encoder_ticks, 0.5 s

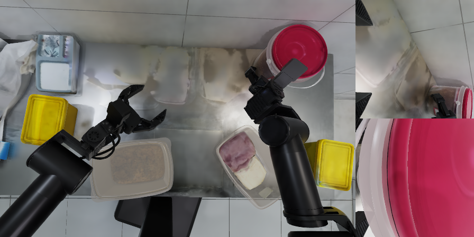R joints -33 -10 37 -59 -59 21 -48, 611 -171 23, 63 -23 -75, -34 -94 0, 103. L joints 27 28 -5 -115 14 18 -11, 389 185 79, 76 -39 -51, -46 -89 0, 103. Camera 292 103 699, 8 -2 -100, 34 -94 4
1670,1937,2471,1371,1379,2292,1502,103,2359,2366,1986,735,2211,2251,1923,103

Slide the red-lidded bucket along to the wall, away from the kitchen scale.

1688,1926,2469,1331,1374,2297,1482,103,2359,2366,1986,735,2211,2251,1923,103
